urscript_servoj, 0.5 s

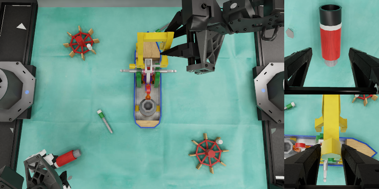R joints -11 -14 23 9 36 -18, 57 -48 275, 3 72 -69, 100 2 6, 24. L joints -51 13 21 5 71 101, -236 256 68, 26 12 -96, 86 42 28, 50. Camera -133 2 687, 19 1 -98, 1 -100 -1
servoj([-0.1874, -0.2392, 0.4034, 0.1616, 0.6309, -0.3213]) # right
rq_move(161) # right
servoj([-0.8887, 0.2218, 0.3736, 0.0793, 1.2462, 1.7577]) # left
rq_move(58) # left

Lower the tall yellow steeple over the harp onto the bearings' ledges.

servoj([-0.1889, -0.1770, 0.4672, 0.2300, 0.5328, -0.3314]) # right
rq_move(215) # right
rq_move(57) # left
